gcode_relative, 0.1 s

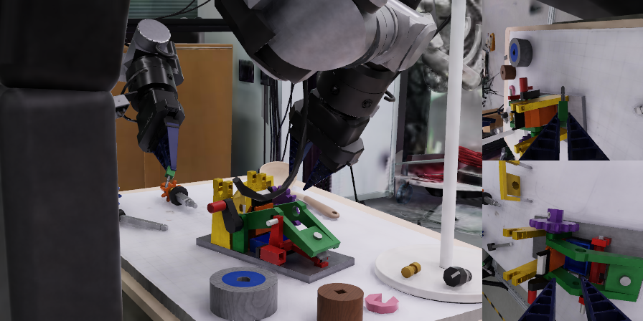R 316 -37 137, -1 59 -80, 37 -74 -56, 29. L 192 183 123, -18 -74 -65, -15 67 -73, 9. Camera -261 -909 385, 47 86 -21, 88 -48 0

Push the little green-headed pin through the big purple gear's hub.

T1 G91 G1 X0.0 Y0.0 Z0.0 A0.0 B0.0 C0.0 S29.6
T2 G91 G1 X2.8 Y-0.4 Z2.4 A-0.3 B-2.4 C-2.3 S0.0
